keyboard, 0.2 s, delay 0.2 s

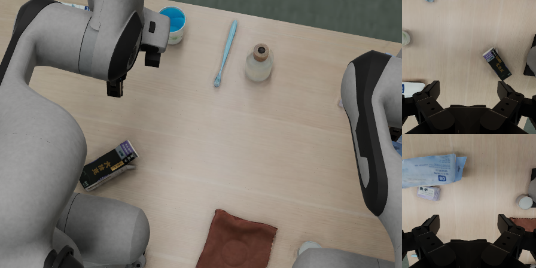R 347 1020 402, 0 100 -1, -24 -1 -97, 85. L -157 1053 499, -9 100 -2, -12 -4 -99, 85. Camera 1334, 0 94 33, 100 0 0

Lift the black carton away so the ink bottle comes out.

L> a6 f23 s7 q4 j3
